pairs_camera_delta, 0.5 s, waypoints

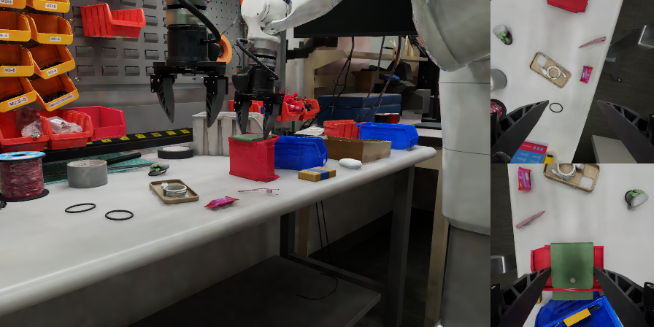R 26 -74 1014, -10 99 11, -70 -15 70, 68. L -102 -81 747, 0 98 21, 85 11 -51, 82. Camera 239, 0 -98 -20

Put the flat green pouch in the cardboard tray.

R: position x=+0 y=-45 z=-10 rotation rx=-0.1 ry=+0.0 rz=+0.2 grip=-13 | L: position x=+0 y=+0 z=+0
